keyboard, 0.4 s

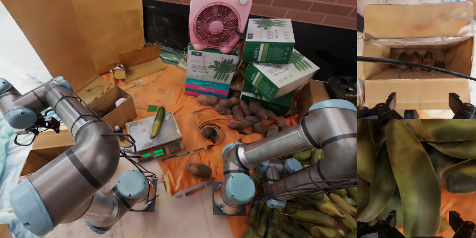R 515 1154 297, -14 99 1, -72 -9 -68, 87. L -593 791 427, 0 100 -1, -99 0 -14, 88. Camera 1211, 2 84 54, 100 -2 0

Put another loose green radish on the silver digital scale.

R> a1 f8
